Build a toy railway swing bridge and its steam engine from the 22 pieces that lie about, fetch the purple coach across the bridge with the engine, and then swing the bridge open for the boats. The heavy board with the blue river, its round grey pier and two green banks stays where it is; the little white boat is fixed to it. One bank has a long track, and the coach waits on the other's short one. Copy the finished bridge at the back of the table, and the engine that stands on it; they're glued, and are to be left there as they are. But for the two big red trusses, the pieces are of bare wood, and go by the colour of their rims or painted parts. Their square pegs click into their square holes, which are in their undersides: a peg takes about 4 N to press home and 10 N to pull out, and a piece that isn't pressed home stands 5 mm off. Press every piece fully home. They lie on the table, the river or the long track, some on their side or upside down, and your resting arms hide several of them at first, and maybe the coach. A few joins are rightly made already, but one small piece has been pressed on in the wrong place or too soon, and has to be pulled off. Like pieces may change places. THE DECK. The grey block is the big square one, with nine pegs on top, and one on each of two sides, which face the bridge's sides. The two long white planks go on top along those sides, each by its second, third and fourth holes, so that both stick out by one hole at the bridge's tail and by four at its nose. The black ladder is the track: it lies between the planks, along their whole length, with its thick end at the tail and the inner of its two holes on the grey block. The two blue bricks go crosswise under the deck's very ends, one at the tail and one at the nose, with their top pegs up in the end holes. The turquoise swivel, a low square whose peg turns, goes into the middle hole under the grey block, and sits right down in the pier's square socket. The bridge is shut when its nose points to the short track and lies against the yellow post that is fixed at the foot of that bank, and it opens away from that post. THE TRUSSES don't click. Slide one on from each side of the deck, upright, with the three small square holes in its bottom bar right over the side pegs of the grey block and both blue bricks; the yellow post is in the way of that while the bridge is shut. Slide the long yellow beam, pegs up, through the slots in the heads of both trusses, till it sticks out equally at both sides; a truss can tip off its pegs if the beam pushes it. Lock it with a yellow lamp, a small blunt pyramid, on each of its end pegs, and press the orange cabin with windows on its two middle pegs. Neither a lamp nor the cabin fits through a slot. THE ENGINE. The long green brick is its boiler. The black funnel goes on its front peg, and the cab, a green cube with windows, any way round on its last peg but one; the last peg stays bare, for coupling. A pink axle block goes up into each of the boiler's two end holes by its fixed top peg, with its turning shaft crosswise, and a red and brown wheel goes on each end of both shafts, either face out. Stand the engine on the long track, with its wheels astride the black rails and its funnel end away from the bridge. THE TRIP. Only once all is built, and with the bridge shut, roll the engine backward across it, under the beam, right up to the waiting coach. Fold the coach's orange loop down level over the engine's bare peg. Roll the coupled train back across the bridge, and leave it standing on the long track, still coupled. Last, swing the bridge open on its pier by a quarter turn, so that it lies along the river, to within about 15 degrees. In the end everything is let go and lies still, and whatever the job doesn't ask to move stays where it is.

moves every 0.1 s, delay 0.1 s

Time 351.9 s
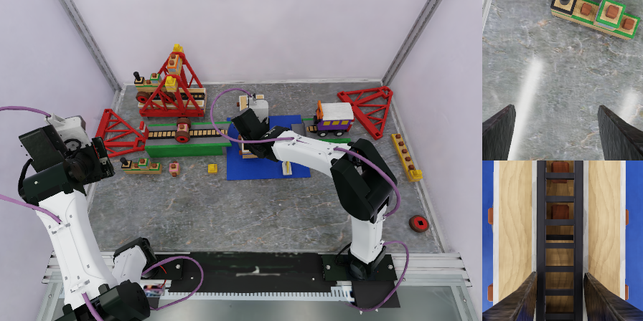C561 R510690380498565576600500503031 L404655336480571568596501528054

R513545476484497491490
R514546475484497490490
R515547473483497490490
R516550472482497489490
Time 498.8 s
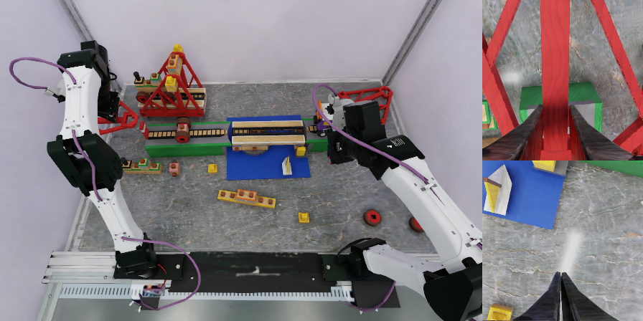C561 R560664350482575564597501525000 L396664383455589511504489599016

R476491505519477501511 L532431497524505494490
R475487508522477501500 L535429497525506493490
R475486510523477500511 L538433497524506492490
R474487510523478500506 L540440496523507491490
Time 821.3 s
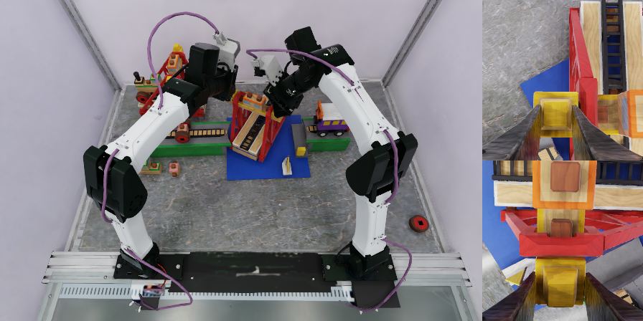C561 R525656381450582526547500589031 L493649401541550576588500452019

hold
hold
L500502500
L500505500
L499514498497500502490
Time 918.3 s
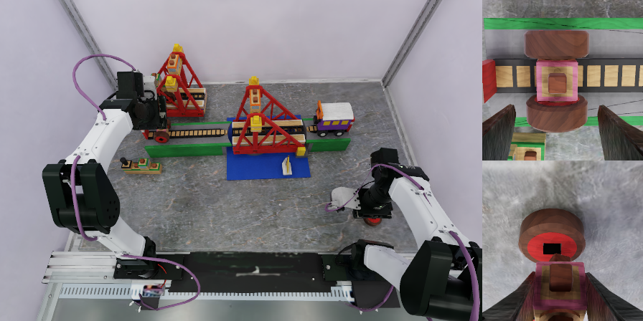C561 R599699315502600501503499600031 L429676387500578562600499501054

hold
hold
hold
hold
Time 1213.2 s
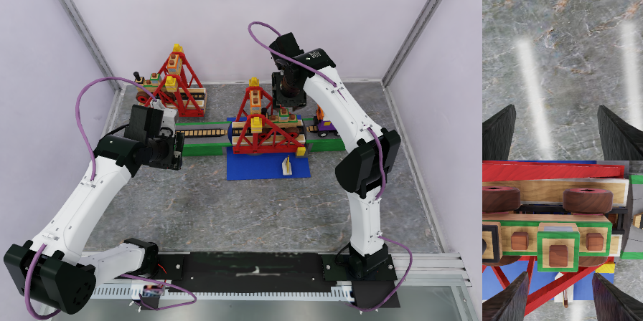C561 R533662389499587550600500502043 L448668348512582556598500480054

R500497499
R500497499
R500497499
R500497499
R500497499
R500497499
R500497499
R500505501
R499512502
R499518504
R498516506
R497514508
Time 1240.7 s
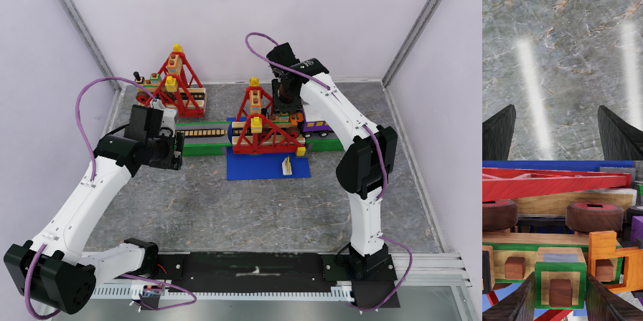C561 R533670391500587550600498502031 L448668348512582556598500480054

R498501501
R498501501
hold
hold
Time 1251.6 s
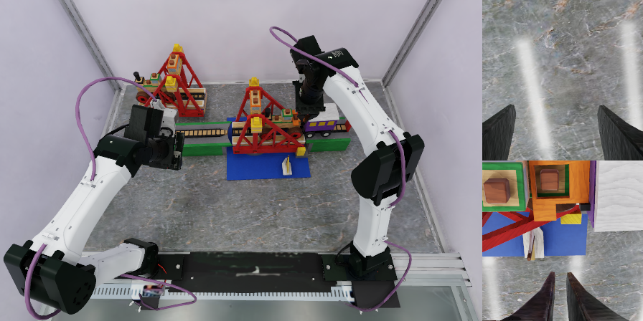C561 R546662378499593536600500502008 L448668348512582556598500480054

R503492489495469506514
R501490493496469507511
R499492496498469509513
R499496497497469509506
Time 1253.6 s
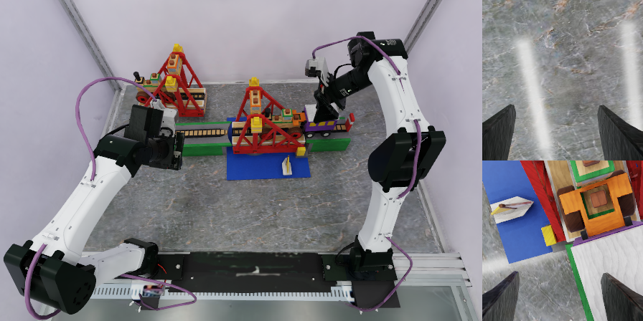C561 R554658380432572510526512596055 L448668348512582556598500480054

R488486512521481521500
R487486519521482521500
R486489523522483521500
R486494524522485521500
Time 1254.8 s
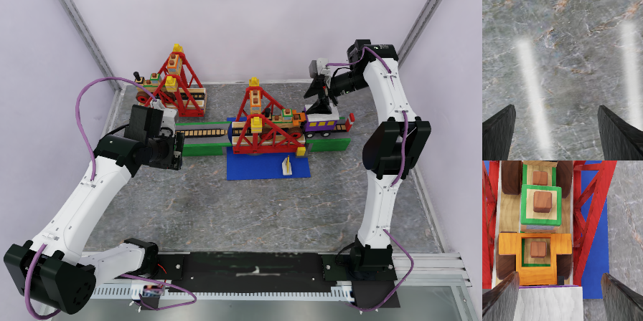C561 R548662392414551505498487599055 L448668348512582556598500480054

R487506491488500502500
R487508490487500502500
R488507490488500501500
R489504491490500501500
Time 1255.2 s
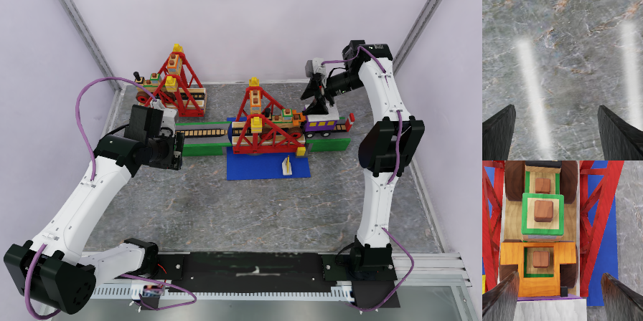C561 R546664392414551502498492600055 L448668348512582556598500480054

R492503490491500501500
R493501491493500502500
R494500491494500502500
R494501492494500502500
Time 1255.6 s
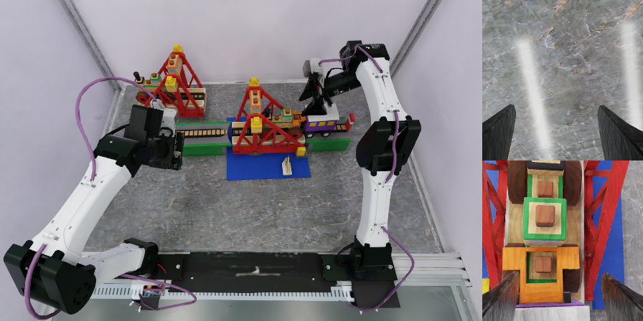C561 R545665392414551501498495600055 L448668348512582556598500480054

R494501492494500502500
R494501492494500502500
R494501494495500502500
R496501495497500502500
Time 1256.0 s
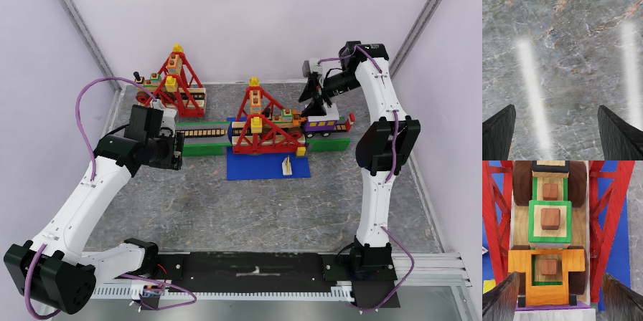C561 R545665391414551500498498600055 L448668348512582556598500480054

R498501497
hold
R499494501
R499493502
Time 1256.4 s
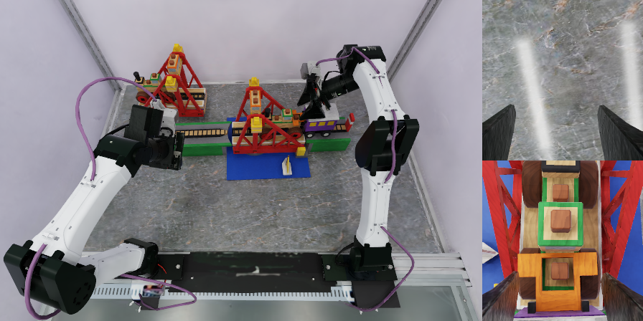C561 R544667389414551497498502600055 L448668348512582556598500480054

R500494502
R500495502
R501495501
R501496501
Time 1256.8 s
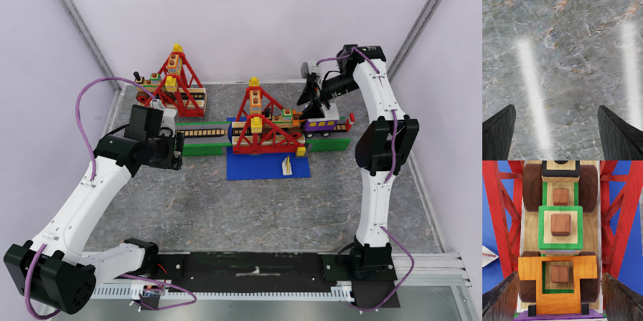C561 R544666389413550497498502600055 L448668348512582556598500480054

R501496501
R501496501
R501496501
R501496501
R501496501
R501496501
R501497500
R500498500
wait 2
R493502499
R486505499
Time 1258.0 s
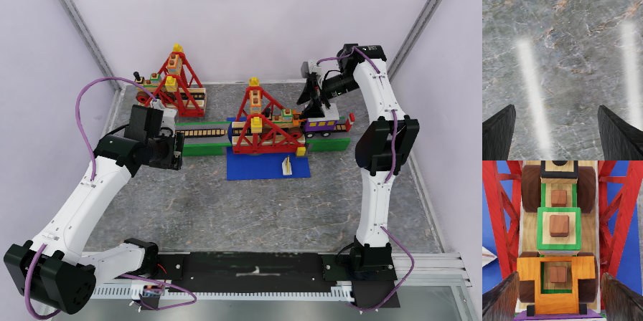C561 R544666390413550498498501600055 L448668348512582556598500480054

R482508499
R482509499
R484511501
R488512501
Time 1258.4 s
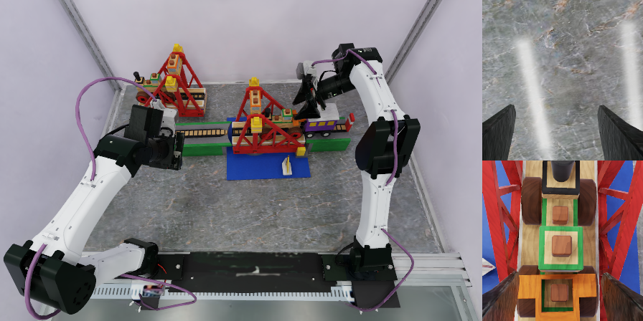C561 R540666389413549498498500600055 L448668348512582556598500480054

R489511501
R489510500
R488509499
R488510499
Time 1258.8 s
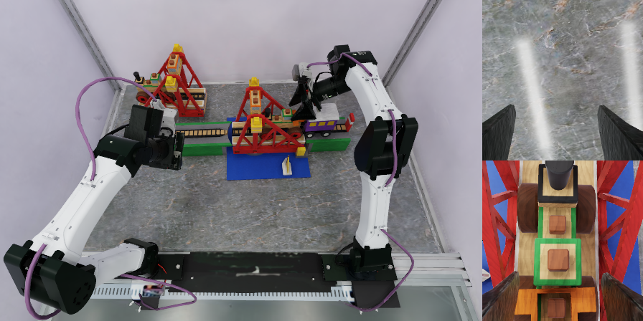C561 R537668389413549499498500600055 L448668348512582556598500480054

R490510499
R493509499
R496508499
R498506499
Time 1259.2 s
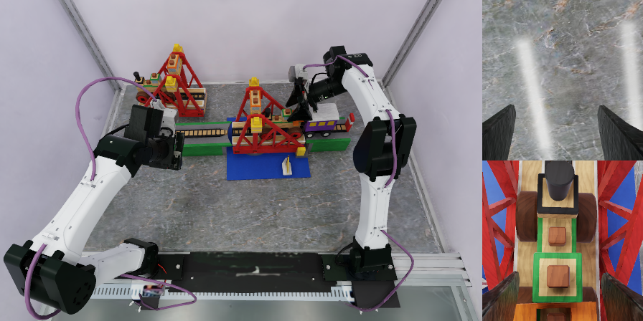C561 R535669390413549499498500600055 L448668348512582556598500480054

R498506498
R498506498
R498506498
R498505499
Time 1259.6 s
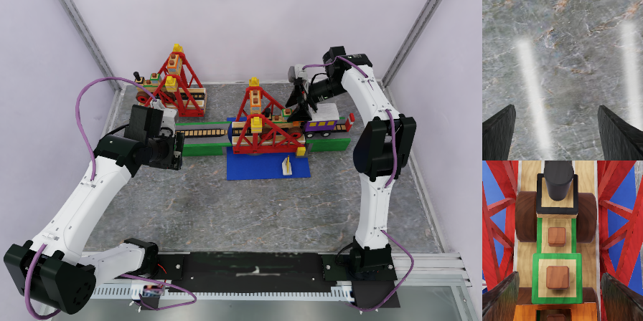C561 R534669389413549498498500600055 L448668348512582556598500480054

R500504500
R501503500
R502502500
R502502500
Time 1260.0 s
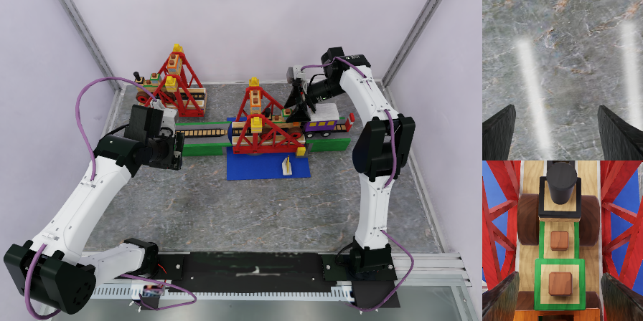C561 R534670389413549498498501600055 L448668348512582556598500480054

R501501501
R501501500
hold
R501500500500500500462
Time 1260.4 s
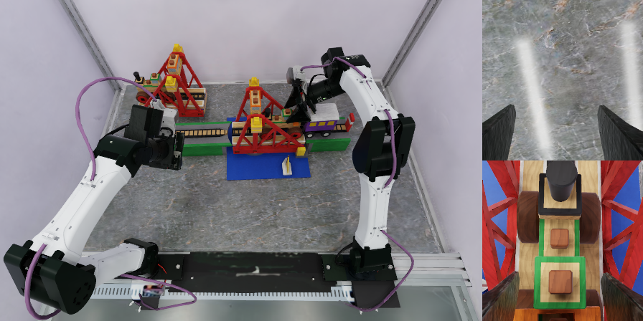C561 R534670389413550498498501600055 L448668348512582556598500480054

R500500500501500501462
R500500500501500501473
R500500500501500501487
R500500501500500501487
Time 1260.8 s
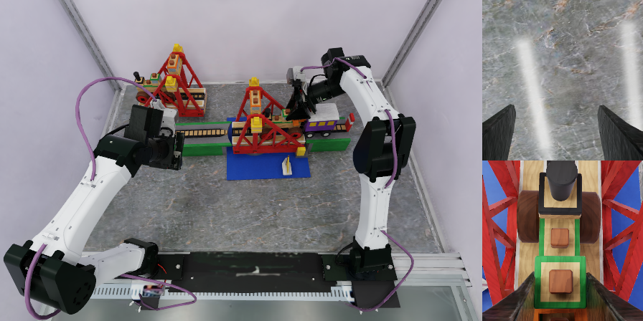C561 R534670389413550498498500600031 L448668348512582556598500480054

R500500501500500501487
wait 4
R493500501
R486500500
R481500500
R476499499
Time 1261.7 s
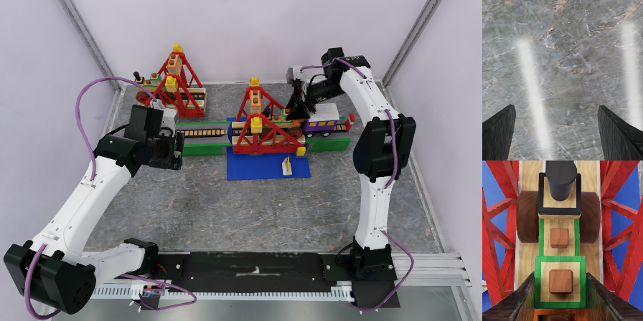C561 R533670389413550499499501600031 L448668348512582556598500480054

R473499499
R472499499
R470500500
R470500500
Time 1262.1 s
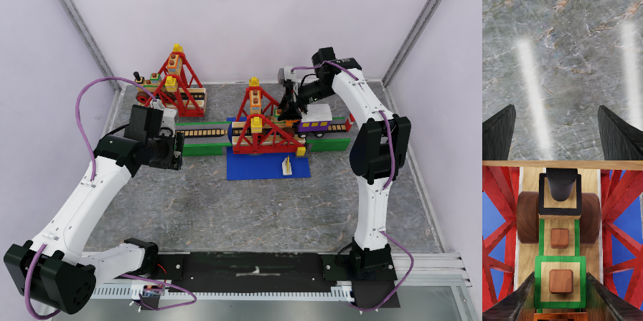C561 R527670389413549498498501600031 L448668348512582556598500480054

R473500500
R477500500
R481500501
R484500501
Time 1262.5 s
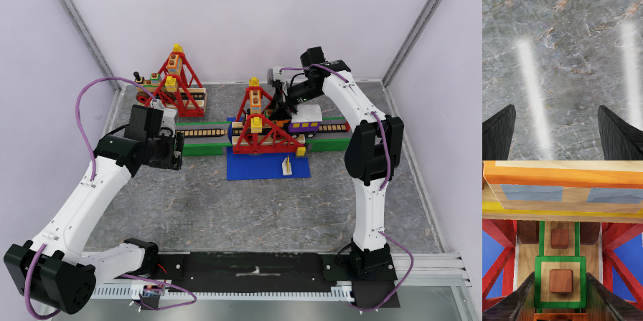C561 R519670389413548498498500600031 L448668348512582556598500480054

R485500501
R486500501
R486500501
R485500501
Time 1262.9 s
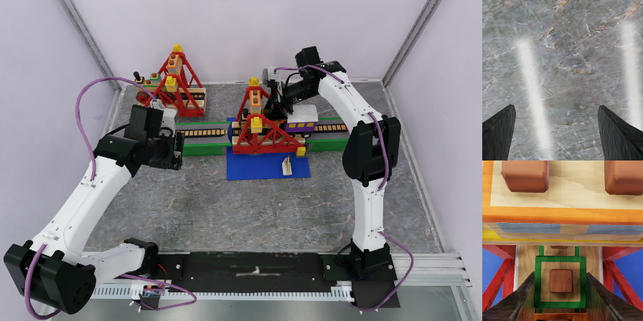C561 R516670389413549498498501600031 L448668348512582556598500480054

R488500501
R490500501
R492500501
R494501501
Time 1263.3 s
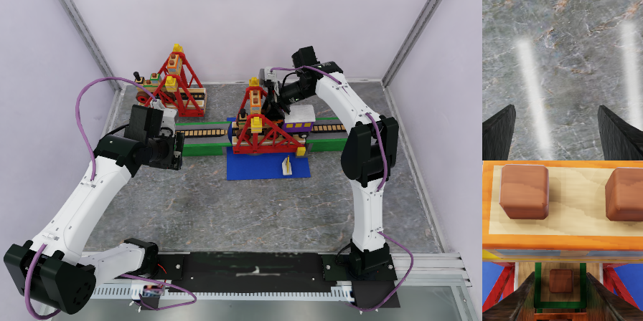C561 R514670389413549498499501600031 L448668348512582556598500480054

R494501501
R496500501
R498501502
hold
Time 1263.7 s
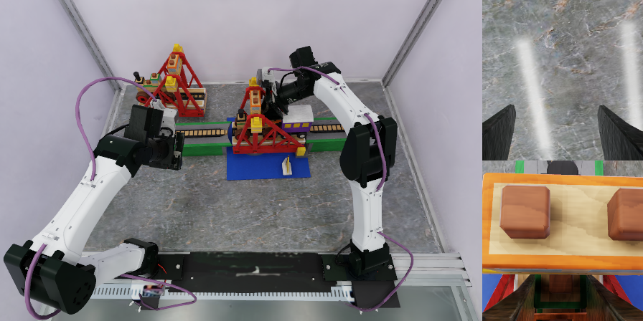C561 R513670389413550498498500600031 L448668348512582556598500480054

hold
hold
hold
hold
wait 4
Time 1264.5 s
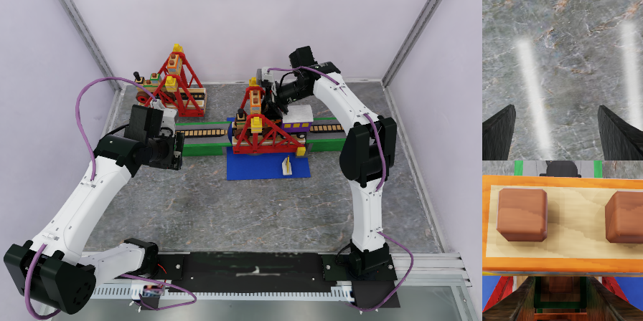C561 R513670389413550499499500600031 L448668348512582556598500480054

hold
hold
R501500499500500500508 L508496507499508500500
R501501498 L516492514497515500500
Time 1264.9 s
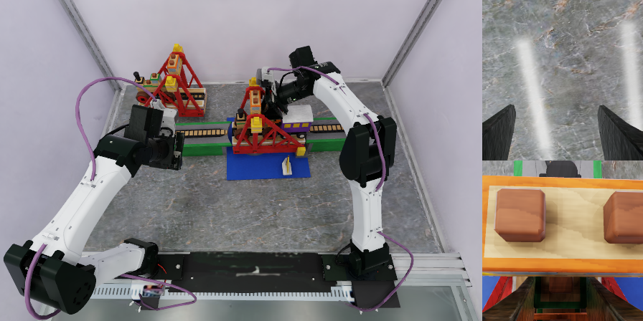C561 R512670389413550499499500600031 L448668348512582556598500480054

R500501498500500500517 L523491521497522500500
R500501498500500500517 L528490524497526500500
R509491499499500500513 L529493521497529499500
R518481499 L530494519497530498500
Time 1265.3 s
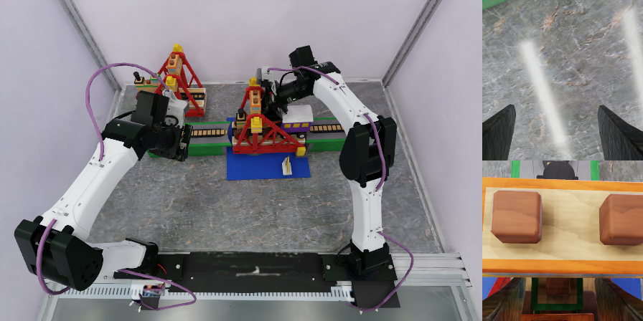C561 R512670390413549499499499600047 L454666355520584551594500465054

R528472498 L530494518498530497500
R536472495497500499500 L529495516498529497500
R534485490494500499500 L524495510499524497500
R531492482490503495500 L525495511500524496500
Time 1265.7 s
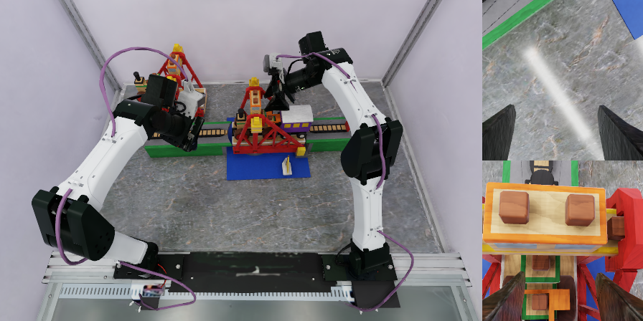C561 R518658392412548503500493600047 L461666363532585543582498443054

R527496475486505492500 L527495512500526495500
R525494470485511487500 L531493517500528494500
R526488468486516484500 L533494519501530493500
R529486464486521482500 L533495517501530493500
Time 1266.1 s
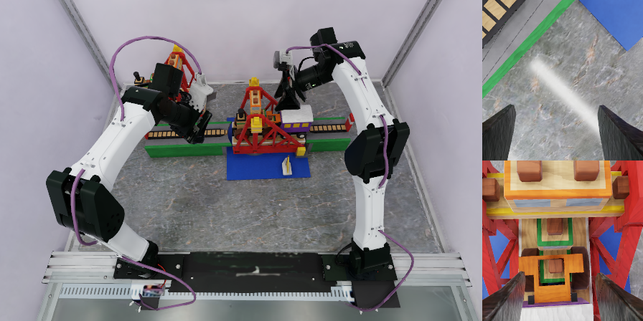C561 R525657389415553503505502600047 L467665370543583536568496427054

R532482462487523481500 L533495515501531492500
R532484463489525482500 L534494515502531491500
R531491465489526482500 L535494515502531490500
R531501464488528483500 L534494513503530489500
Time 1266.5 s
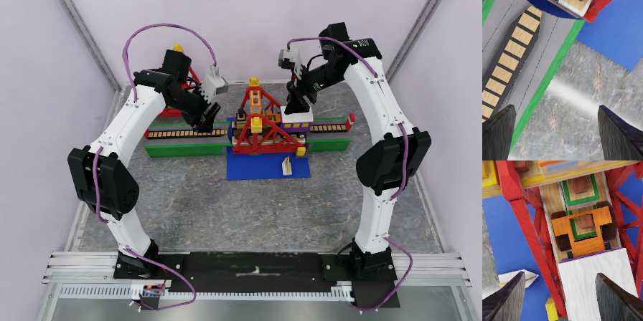C561 R532651380425565512525510596047 L476664379554580526547496412054

R531503468491529484500 L534494512503530488500
R532505470493530485500 L535494511503529487500
R533504472495531486500 L535493511504529486500
R532505475498530488500 L538504506502525487500
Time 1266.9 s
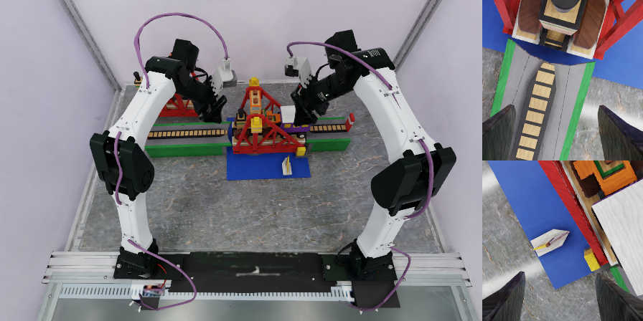C561 R540651370439576521548515586047 L484663388566574516524499403054

R530508477499530489500 L541514500501522488500
R525508482500525491500 L537516493499517490500
R526510483500526492500 L529509491499513492500
R528513482501528492500 L521499493500509493500
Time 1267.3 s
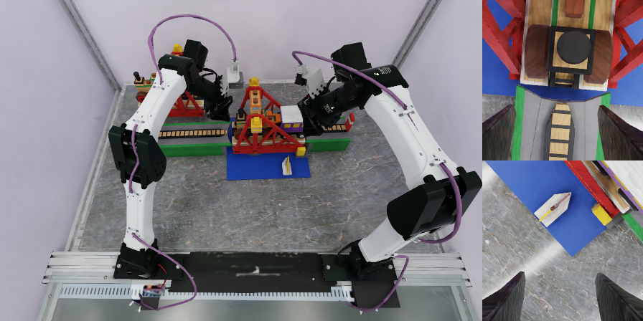C561 R546653362452582532568512572047 L492668391572569506508500400054

R532519477501530492500 L514494495500506493500
R533519476503532492500 L511493496500505494500
R532519479505531494500 L511494495499504494500
R529519484506529495500 L510495495499504495500
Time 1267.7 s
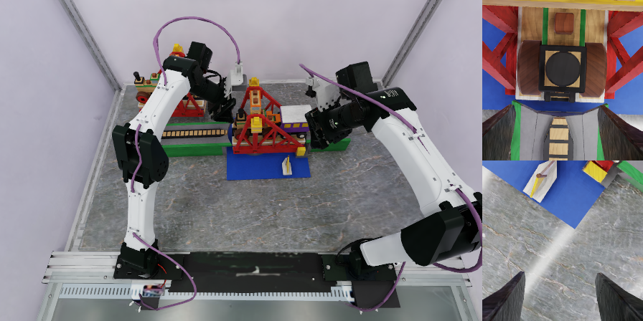C561 R553658354466585541584508553047 L494669390574567504505501400054

R526517489505526495500 L508496496499503496500
R522515494505522496500 L505498497499502497500
R519514496505519496500 L503499497
R517514496504516496500 L502501497
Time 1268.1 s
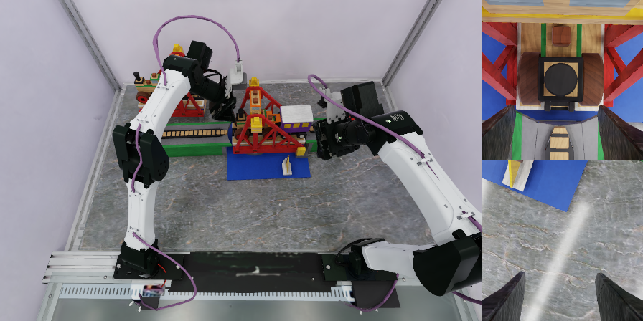C561 R558662349477584549593506535047 L496667390576564502502501400054

R516512495504513496500 L501501498
R514510496504512496500 L500502499
R514510496504511496500 L500502499
R514510496503511496500 L499502499
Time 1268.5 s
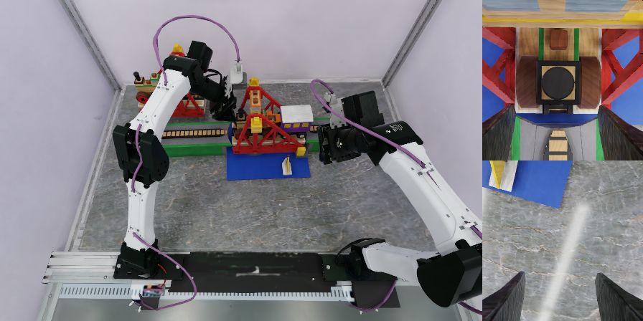C561 R561665348482583553596504526047 L497667390577564501502500400054

R514510496503510496500 L499502499
R513509497503508496500 L499502499
R511508497502507496500 L499502499
R510506498502505496500 L499502499
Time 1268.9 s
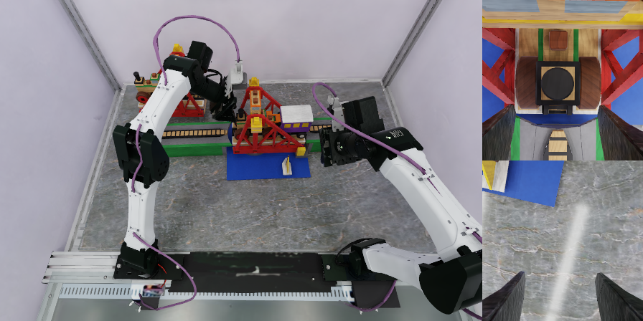C561 R562666347485582554598504521047 L497667390577564501502500400054

R509505499502505496500 L499502499
R509506499502504496500
R509506498501504496500 L499502499
R508504498501504497500
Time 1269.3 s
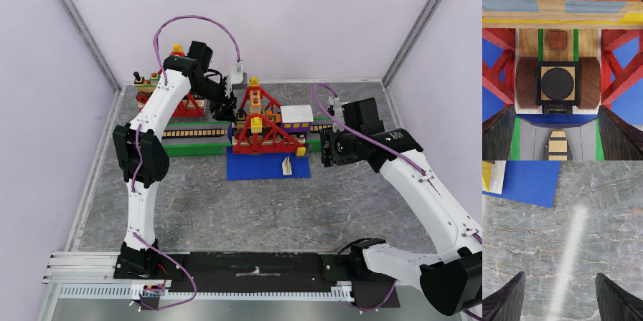C561 R563667347487582555598503519047 L497667390577564501502500400054

R506502500501503498500 L499502499
R503501500
hold
hold
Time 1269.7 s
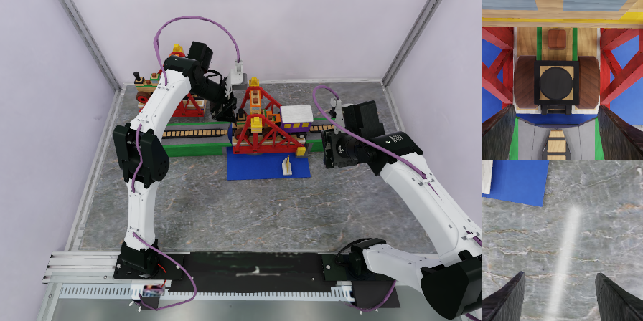C561 R564668347490582557599500516047 L497668390577564501502500400054

hold
hold
L504506500
L507512501
L510515501
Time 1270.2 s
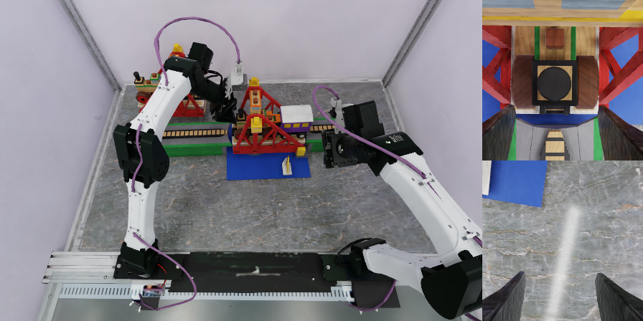C561 R564668347491582557599500516047 L497669389577564500501498400054

L509508504503499500500
L507503507505499500500
L505500509505498500500
L504499509505498499500
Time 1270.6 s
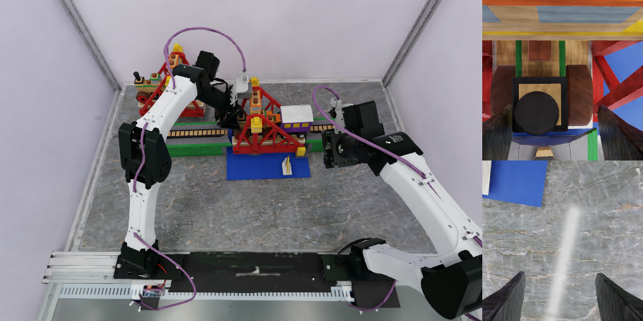C561 R564668347491582557599500516047 L500675387576565497500496400054

L504500508504498499500
L504501507504498500500
L504499507504498500500
L504498507504498500500
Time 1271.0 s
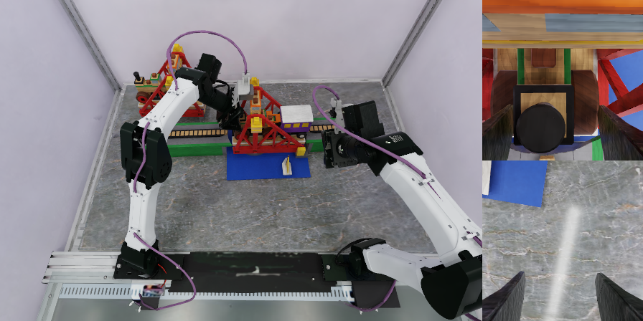C561 R564668347491582557599500516047 L501678388576565498500496400054

L502497506504498500500
L500497506503498500500
L498497506503498500500
L497497506503498501500
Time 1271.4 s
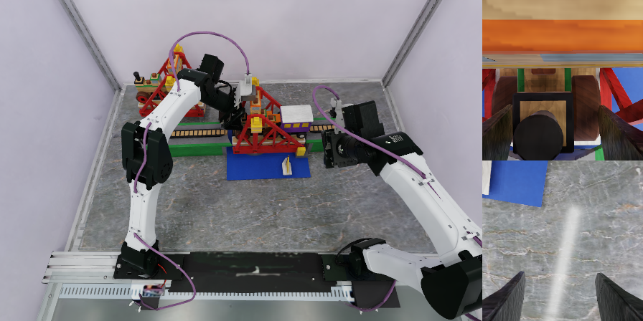C561 R564668347490582557599500516047 L502678388577564498500498400054

L497497505502498501500
L497497505502498501500
L496497505502498501500
L497497504
L498497503
L499497502
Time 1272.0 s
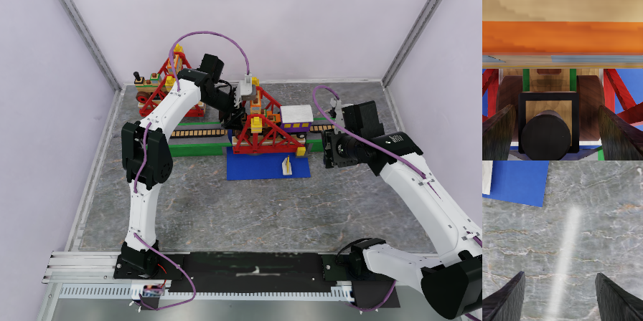C561 R564668347490582557599501516047 L502678389577564500501499400054

L499497501
L499497500
L499497500
L500497500
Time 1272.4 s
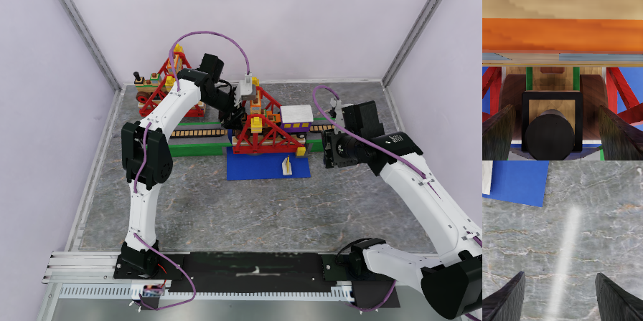C561 R564668347490582557599501516047 L502678389576565500501499400054

L500497499
L501497499
L501497499
L501497499
L501497499
L501497499
L501497499
L501497499
L501497499
L501498499
hold
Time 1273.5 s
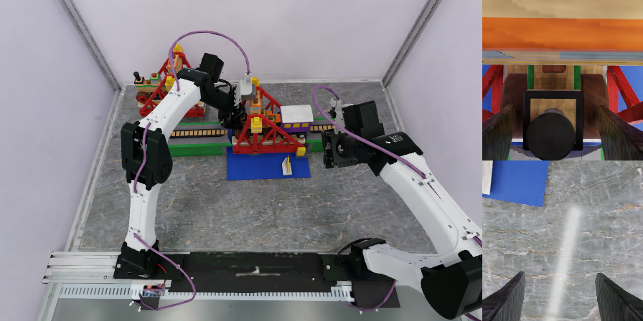C561 R564668347490582557599501516047 L502677389576565501501500400054

hold
L501500499500500499463
L500500499500500499463
L500500500500500499473
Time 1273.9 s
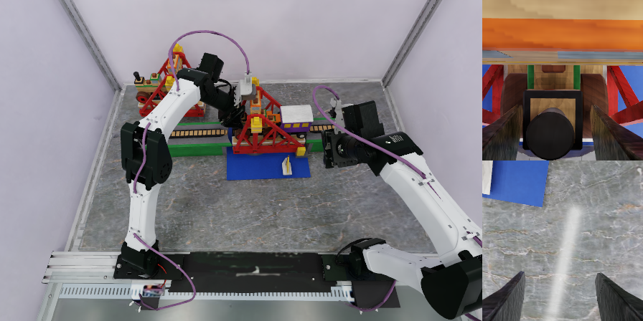C561 R564668347490582557599501516047 L502677389576565501502500400038

L501500500500500499487
L501500500500500499487
L501500500500500499487
hold
